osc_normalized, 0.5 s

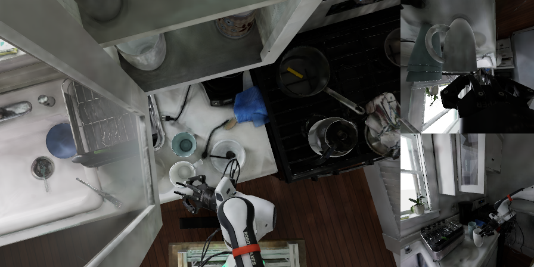R 393 184 153, 35 81 -47, -92 40 0, 28. Camera 499 82 1164, 7 -1 -100, -18 -98 -1

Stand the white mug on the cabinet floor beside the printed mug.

[0.001, -0.003, -0.002, 0.000, 0.000, 0.000, 0.38]
